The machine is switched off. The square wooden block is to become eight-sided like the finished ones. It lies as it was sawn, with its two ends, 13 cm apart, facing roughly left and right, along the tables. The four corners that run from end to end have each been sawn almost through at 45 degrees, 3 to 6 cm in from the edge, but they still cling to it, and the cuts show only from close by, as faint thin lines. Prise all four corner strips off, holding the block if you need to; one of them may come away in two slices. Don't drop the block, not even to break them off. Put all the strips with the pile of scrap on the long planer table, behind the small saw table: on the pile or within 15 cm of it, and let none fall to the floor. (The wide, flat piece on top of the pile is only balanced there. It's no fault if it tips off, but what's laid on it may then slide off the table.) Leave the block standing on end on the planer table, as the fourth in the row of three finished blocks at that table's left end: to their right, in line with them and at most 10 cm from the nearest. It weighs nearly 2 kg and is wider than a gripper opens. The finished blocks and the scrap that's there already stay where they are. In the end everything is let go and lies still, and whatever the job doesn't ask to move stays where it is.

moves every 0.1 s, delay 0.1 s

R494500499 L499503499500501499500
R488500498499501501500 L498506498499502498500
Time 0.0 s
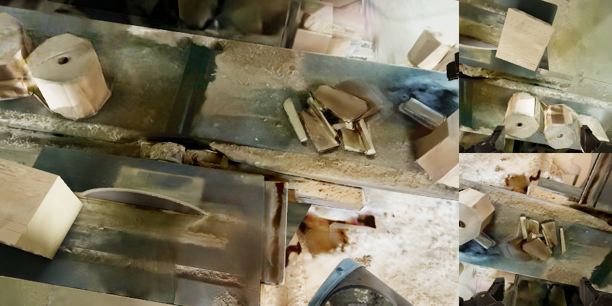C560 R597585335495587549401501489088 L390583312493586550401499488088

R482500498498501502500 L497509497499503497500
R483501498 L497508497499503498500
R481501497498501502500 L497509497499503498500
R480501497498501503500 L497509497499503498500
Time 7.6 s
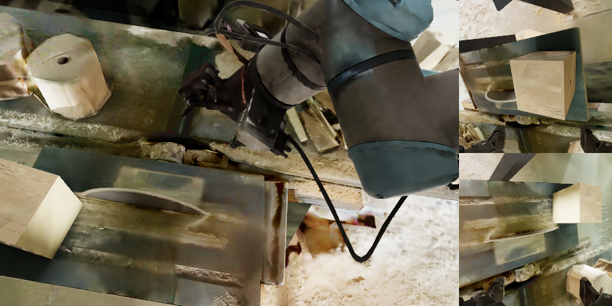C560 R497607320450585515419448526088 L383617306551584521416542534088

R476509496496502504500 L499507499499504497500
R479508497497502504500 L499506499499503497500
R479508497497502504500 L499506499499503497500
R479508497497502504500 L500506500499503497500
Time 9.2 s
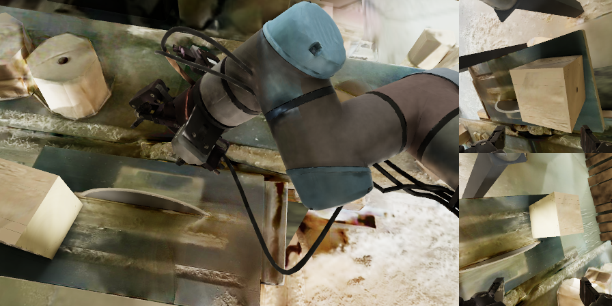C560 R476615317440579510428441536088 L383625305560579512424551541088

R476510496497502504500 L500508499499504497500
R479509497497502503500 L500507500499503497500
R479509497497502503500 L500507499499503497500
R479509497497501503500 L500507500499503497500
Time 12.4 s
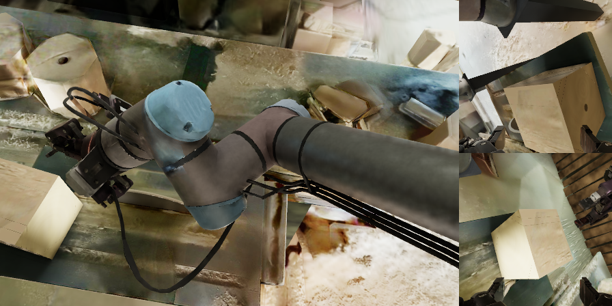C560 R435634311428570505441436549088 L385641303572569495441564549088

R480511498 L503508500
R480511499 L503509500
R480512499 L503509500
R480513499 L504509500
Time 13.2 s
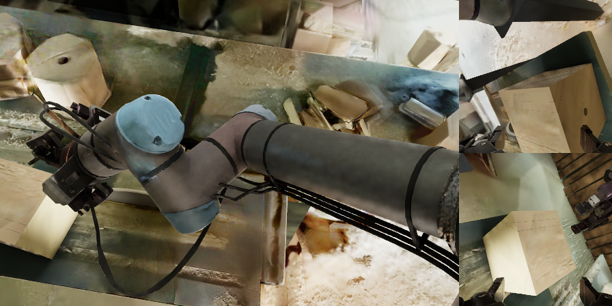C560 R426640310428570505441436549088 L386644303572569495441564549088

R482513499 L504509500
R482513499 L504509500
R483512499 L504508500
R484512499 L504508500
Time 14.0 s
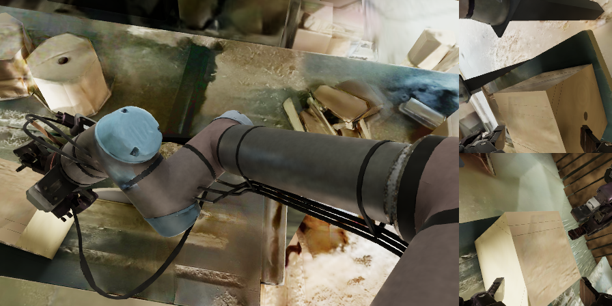C560 R418646309428570505441436549088 L388648303572569495441564549088

R490508500 L503505500
R491508500 L503504500
R492507500 L503504500
R493507500 L502504500
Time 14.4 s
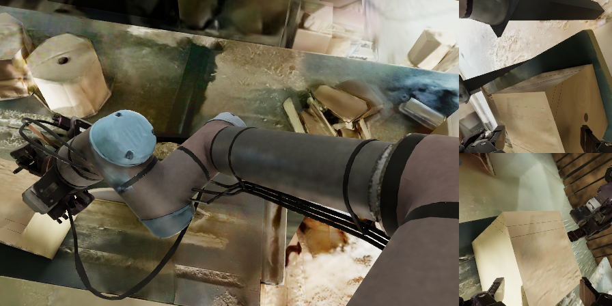C560 R416647309428570505441436549088 L388649303572569495441564549088

R493506500 L502504500
R494505500 L502503500
R495505500 L502503500
R496504500 L502503500
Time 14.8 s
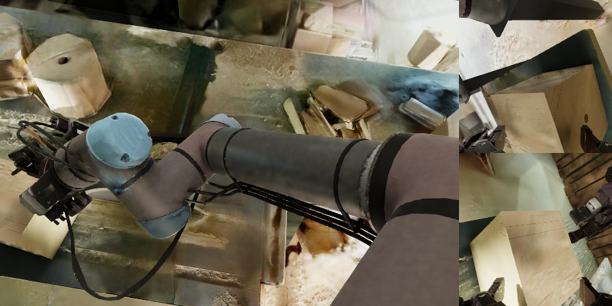C560 R414649309428570505441436549088 L389650303572569495441564549088

R496504501 L502503500
R496504501 L502503500
R496504501 L502503500
R497504500 L502502500
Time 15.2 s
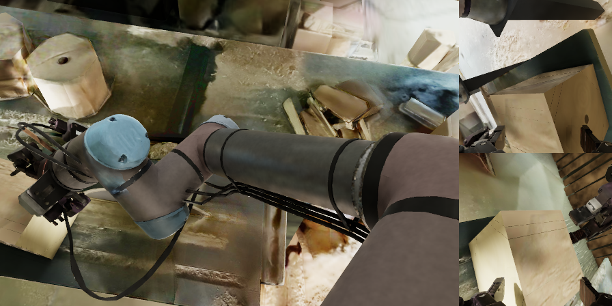C560 R414650309428570505441436549088 L389650303572569495441564549088

R497504500 L502502500
R497503500 L502502500
R497503500 L502502500
R497503501 L502503500
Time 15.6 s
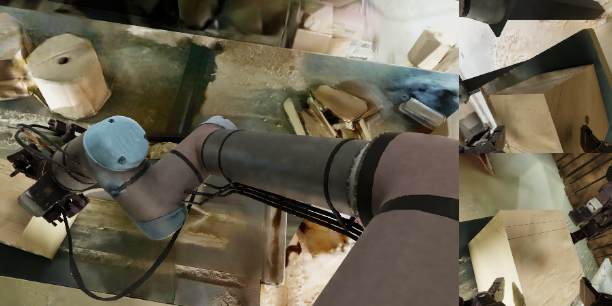C560 R413651309428570505441436549088 L390651303572569495441564549088

R497503501 L501503500
R497504501 L501502500
R497504501 L501502500
R497503500
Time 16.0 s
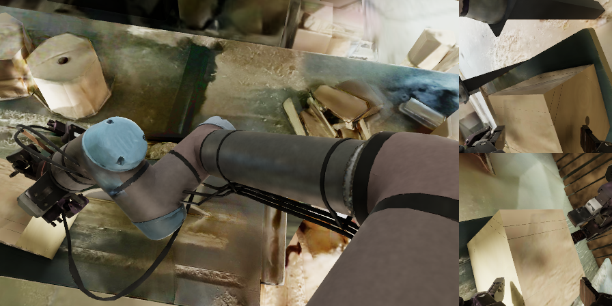C560 R412651309428570505441436549088 L390652303572569495441564549088

R498502500
R498501500
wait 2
R497504501 L504503500
R496507501 L508507500
R494510501 L511510499
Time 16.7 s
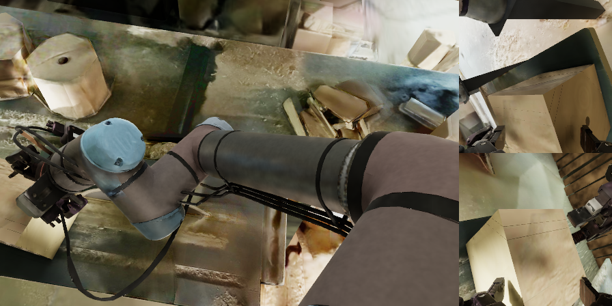C560 R412652309428570505441436549088 L390652303572569495441565549088

R493512501 L513512499
R494510500 L511510499
R495507500 L508507499
R496505500 L505504500
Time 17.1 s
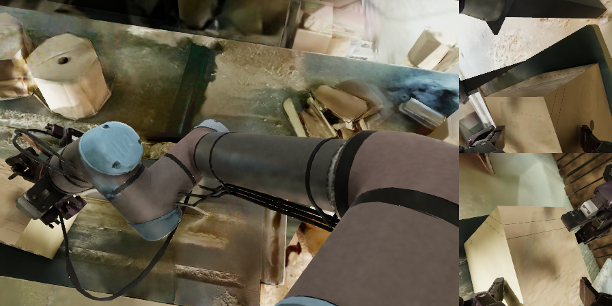C560 R410655310428570505441436549088 L393655303572569495441565549088

R497503500 L504502500
R498503500 L503502499
R498503500 L503501499
R499503500 L503501499
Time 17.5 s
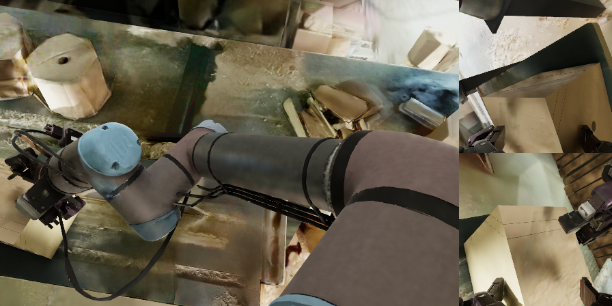C560 R410655310428570505441436549088 L394655303572570496441564549088

R499503500 L503501499
R499502500 L502500498
R500502499 L502500498
R499501499 L502499498
L502498498
R499499499 L502496497
R499497499 L503495497
R499493498 L503491497
R500489498 L503488497
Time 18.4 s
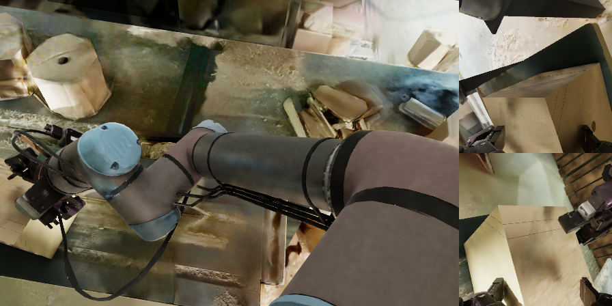C560 R410655310429570505441436549088 L394655303571570495441564549088

R500482498 L503483497
R499476497 L502479497
R499469498 L502475498
R498466498 L502471498
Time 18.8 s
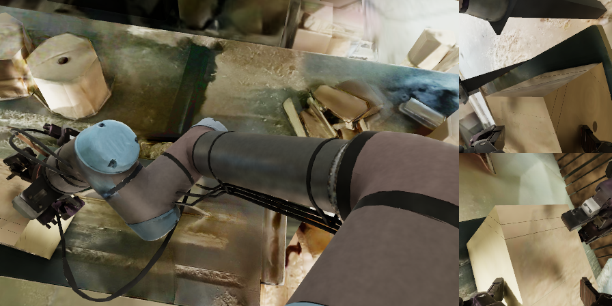C560 R410653309429571505440437550088 L394652302572570495441564549088

R497463498 L502468498
R497460498 L502465499
R498459501 L503464501
R498458504 L503463504
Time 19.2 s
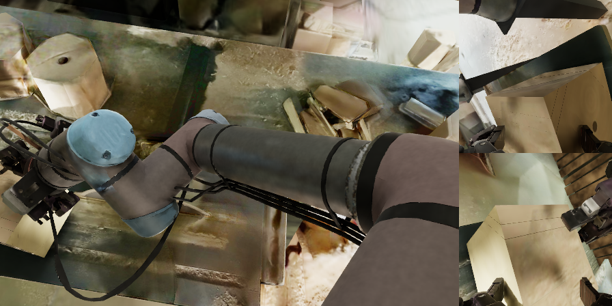C560 R410646309429571505440437550088 L394645301572570495441564549088

R500460511 L505465511
R501462517501500502500 L507468517
R502469521 L508474521500501499500
R503475523 L508480523
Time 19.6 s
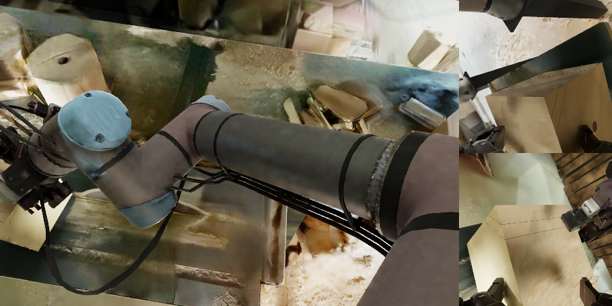C560 R410639311429571505440437550088 L394638303571570495441564549088

R503480522 L508485522
R503484522500501502500 L508489522500502499500
R503486522 L508492522
R502488521 L508494521
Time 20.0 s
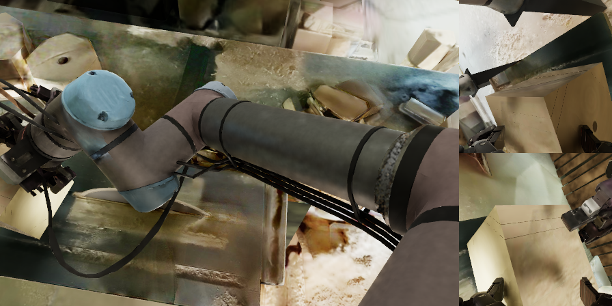C560 R411635316429570505441437550088 L395634309571570495441564550088

R503489522 L508495522
R503491522501501502500 L508496523500502499500
R503492523 L509496524
R503492523501502502500 L509496524500503499500
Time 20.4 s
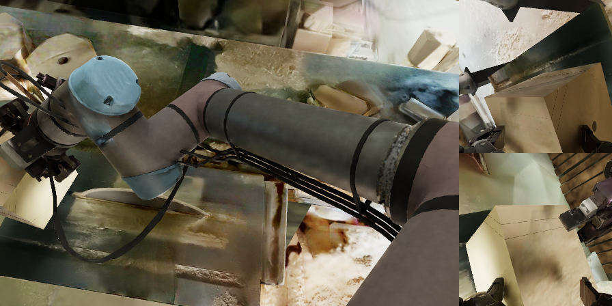C560 R413634321429570506442437551088 L396633314571570494442564550088

R503492523 L509496524
R503492523501502501500 L509496524
R503492522 L509496523500502499500
R504493522501502501500 L510496523500502498500
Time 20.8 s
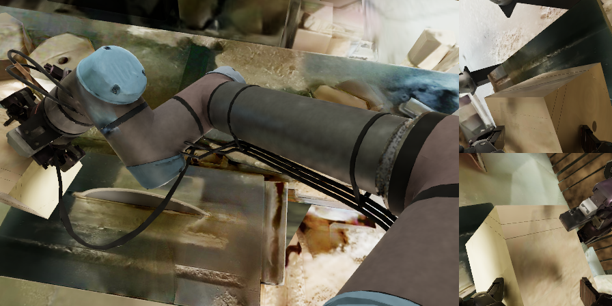C560 R414633326429570507443437552088 L397633320571570492442564551088

R505493522 L511497523500503498500
R506494522501502501500 L512497523500503498500
R507494522501503501500 L512497523499503499500
R507494522501503501500 L513497523499503499500
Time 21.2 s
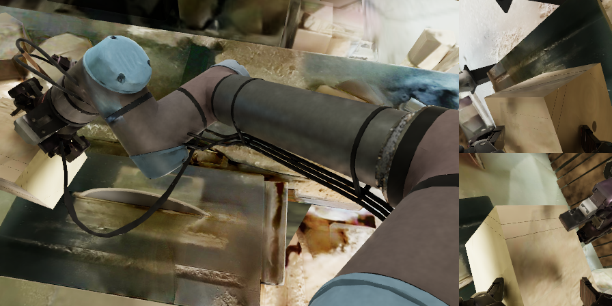C560 R415633332429570509444437553088 L399633325571570491444564553088

R507495522501503501500 L513498524499503499500
R507495521 L513498522500503499500
R508495520500503502500 L513498522500503499500
R509495520500503502500 L514499522500503499500
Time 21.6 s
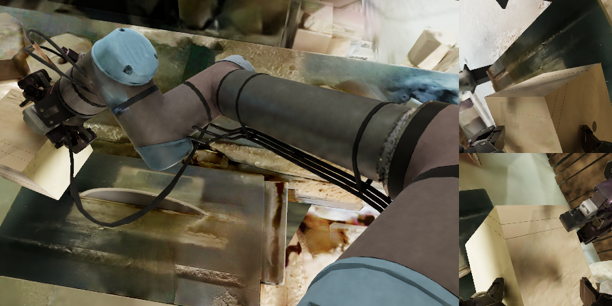C560 R418633337430570511445437554088 L401633331571570489445564554088

R509496520500503502500 L515499522500504499500
R509496520501503502500 L515499522500504499500
R510496520501503501500 L515499522500504499500
R510496520501503501500 L516499522500504499500
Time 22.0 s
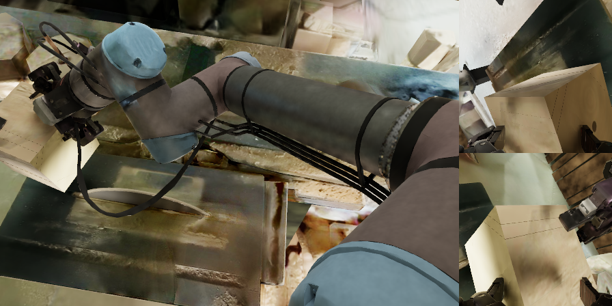C560 R420633341430570512447437556088 L403633336570570487446564555088

R509496519 L516499521500504499500
R511497519501503501500 L517500520500504499500
R512497518501503501500 L518500520500504499500
R513498518501503501500 L519500520500504499500
